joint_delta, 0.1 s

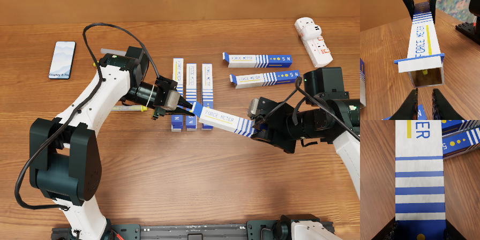R joints 1 75 65 -68 -29 -68, 248 -166 192, 17 49 -85, 95 -33 0, 32. L joints -15 115 87 -69 74 108, 309 1 193, -28 -92 -28, -93 33 -18, 13. Camera 68 26 801, 34 0 -94, -3 -100 -1

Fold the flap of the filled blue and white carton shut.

R500500500500500500498 L536486515470445546488
